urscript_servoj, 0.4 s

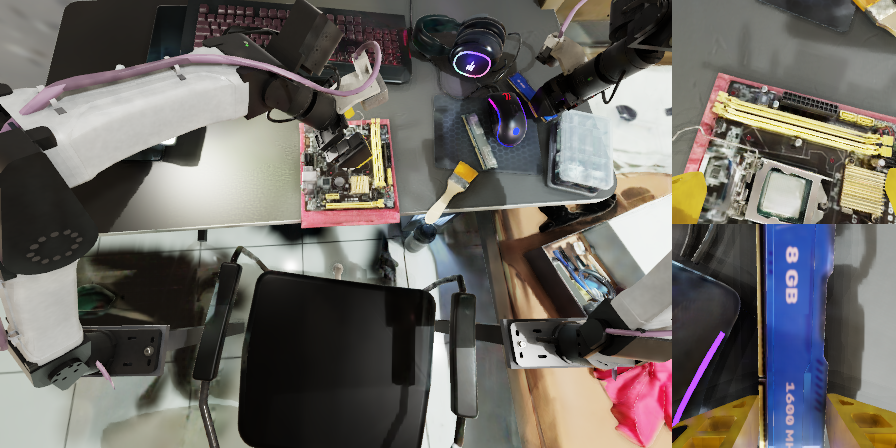R joints -8 127 97 -48 -10 -36, 468 -442 27, 23 13 -96, 49 -87 -1, 33. L joints -43 133 110 -33 24 20, 368 -42 83, 9 -65 -76, -95 -27 12, 93. Camera 58 2 552, 28 -1 -96, -2 -100 0
servoj([-0.1481, 2.2101, 1.6961, -0.8456, -0.1683, -0.6357]) # right
rq_move(166) # right
servoj([-0.7578, 2.3186, 1.9154, -0.5784, 0.4224, 0.3567]) # left
rq_move(4) # left

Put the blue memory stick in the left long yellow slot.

servoj([-0.1152, 2.1621, 1.9758, -1.1794, -0.1413, -0.5613]) # right
rq_move(195) # right
rq_move(0) # left
